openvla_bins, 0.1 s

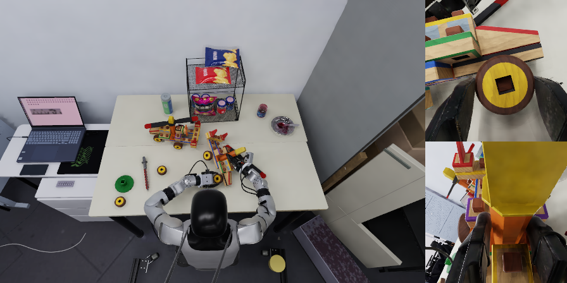R 92 82 1210, -67 -58 46, 47 15 87, 28. L 23 194 1189, 87 0 50, 11 98 -19, 51. Camera 1169, 2 -53 -85

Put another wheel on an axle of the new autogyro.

128 128 128 128 128 128 0 128 127 126 127 128 129 32
